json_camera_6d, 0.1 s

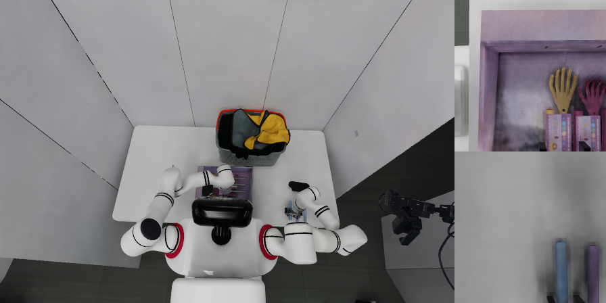R 335 330 1267, 0 46 89, 99 12 -6, 25. L -10 244 1277, 0 47 88, 3 -88 47, 42. Camera 1292, 0 -46 -89
{"right": {"position": [0.335, 0.330, 1.267], "rotation": [0.137, -0.878, 0.458, 0.991, 0.121, -0.065], "gripper": 0.025}, "left": {"position": [-0.010, 0.244, 1.277], "rotation": [-0.999, -0.031, 0.012, 0.033, -0.884, 0.467], "gripper": 0.042}}

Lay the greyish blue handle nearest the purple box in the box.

{"right": {"position": [0.334, 0.332, 1.271], "rotation": [0.137, -0.878, 0.459, 0.991, 0.122, -0.063], "gripper": 0.025}, "left": {"position": [-0.011, 0.221, 1.232], "rotation": [-0.999, -0.032, 0.011, 0.033, -0.884, 0.467], "gripper": 0.042}}
